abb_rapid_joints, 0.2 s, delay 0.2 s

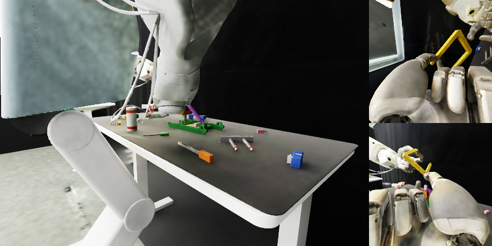R joints 25 -62 19 115 41 11 -4, 330 -55 194, 59 59 55, 11 -73 67, 20, tips -35 -81 200, -31 -105 199, -18 -75 101, 2 -78 93, 20 -85 82. L joints 84 -55 -16 93 -9 33 12, 396 43 294, -47 -84 27, 56 -52 -64, 8, tips -41 91 190, -41 107 192, -21 77 100, 0 79 94, 18 86 83. Camera -139 -683 200, 63 75 -19, 77 -64 0
T_ROB_R: MoveAbsJ [24.5,-61.8,19.5,115.4,41.3,11.1,-4.1], vmax, fine, tool0;
T_ROB_R: g_MoveTo 19.8;
T_ROB_R: Set_thumb [-35.2,-81.3,200.1];
T_ROB_R: Set_index [-31.0,-104.7,198.6];
T_ROB_R: Set_middle [-17.5,-75.4,101.5];
T_ROB_R: Set_ring [2.3,-77.6,93.4];
T_ROB_R: Set_little [20.0,-84.8,81.7];
T_ROB_L: MoveAbsJ [84.3,-54.8,-16.2,92.9,-9.2,32.8,11.7], vmax, fine, tool0;
T_ROB_L: g_MoveTo 8.4;
T_ROB_L: Set_thumb [-40.6,91.4,190.4];
T_ROB_L: Set_index [-41.3,107.4,191.7];
T_ROB_L: Set_middle [-20.6,77.5,100.0];
T_ROB_L: Set_ring [-0.4,79.2,93.9];
T_ROB_L: Set_little [17.9,86.0,82.7];

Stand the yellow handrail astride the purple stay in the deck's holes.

T_ROB_R: g_MoveTo 21.8;
T_ROB_R: Set_thumb [-34.9,-82.1,199.7];
T_ROB_R: Set_ring [2.3,-77.5,93.5];
T_ROB_L: MoveAbsJ [80.4,-55.3,-15.3,94.5,-5.3,31.0,12.0], vmax, fine, tool0;
T_ROB_L: g_MoveTo 0.0;
T_ROB_L: Set_thumb [-40.7,91.3,190.4];
T_ROB_L: Set_index [-41.4,107.5,191.7];
